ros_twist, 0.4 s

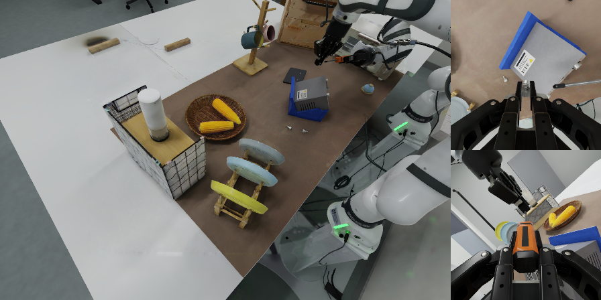R 434 -55 237, 35 93 13, 73 -19 -65, 25. L 488 93 261, 3 9 -100, -46 -88 -9, 14. Camera 254 958 743, 34 -44 -83, -72 -69 8

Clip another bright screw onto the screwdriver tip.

right_twist: {linear: {x: 0.001, y: 0.002, z: -0.002}, angular: {x: 0.00, y: 0.03, z: 0.01}}
right_gripper: {position: 0.000}
left_twist: {linear: {x: 0.000, y: 0.000, z: 0.000}, angular: {x: -0.06, y: -0.16, z: 1.66}}
left_gripper: {position: 0.000}
